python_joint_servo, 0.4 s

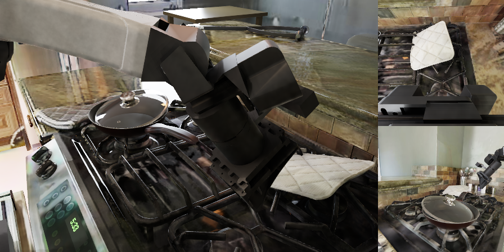R joints -35 113 99 -45 -21 -28, 405 -238 128, 60 1 -80, -1 -100 -2, 31. Camera 136 -523 445, 45 77 -45, 86 -50 0
arm.servo_j([-0.615, 1.976, 1.732, -0.781, -0.358, -0.496])
arm.gripper.move(0.031)

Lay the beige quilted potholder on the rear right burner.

arm.servo_j([-0.634, 1.998, 1.741, -0.750, -0.440, -0.375])
